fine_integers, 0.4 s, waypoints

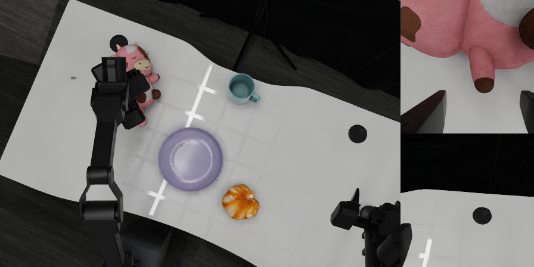R 355 -263 393, 77 -4 -64, -3 -100 2, 86. L 471 401 145, 26 17 -95, -67 -67 -31, 44. Camera 295 124 1387, 10 2 -99, 27 -96 0
35517,-26288,39345,28167,-332,13216,8600,47091,40061,14457,-26430,11110,-2620,4445

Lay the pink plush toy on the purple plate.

35507,-26288,39367,28162,-330,13226,8600,47611,41370,8980,-26457,11189,-2726,4224
